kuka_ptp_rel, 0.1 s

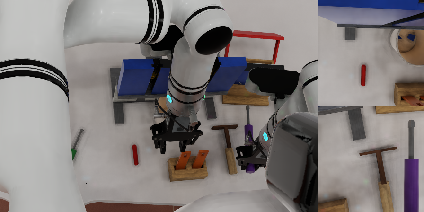R joints 63 87 16 103 68 -67 -82, 203 -153 61, -6 -7 -100, -13 -99 8, 17. L joints -78 -97 149 79 -89 -71 -80, 228 22 124, -17 -7 -98, 6 -100 6, 30. Camera -2 201 860, 38 -20 -90, -8 -98 18

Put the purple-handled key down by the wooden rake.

R: PTP_REL {A1 -1.57, A2 -0.96, A3 -0.33, A4 -0.11, A5 -0.72, A6 1.66, A7 -1.27}
R: GRIP(0.0)
L: PTP_REL {A1 -1.00, A2 -1.34, A3 -0.32, A4 -2.58, A5 -0.81, A6 -0.64, A7 1.40}
L: GRIP(31.5)
